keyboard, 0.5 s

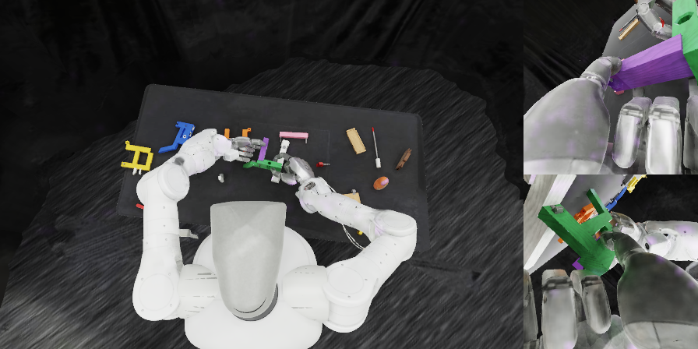R 36 1207 410, -84 49 23, -26 0 -96, 18, tips -42 -82 196, -41 -107 197, -24 -78 98, -3 -82 92, 18 -87 80. L -3 1196 485, 100 3 -8, -4 100 -1, 30, tips -45 74 197, -45 114 198, -25 75 101, -5 78 96, 15 80 86. Camera 1288, -1 96 30, 100 1 0

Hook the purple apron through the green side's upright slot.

R> x18 L> f2 x30
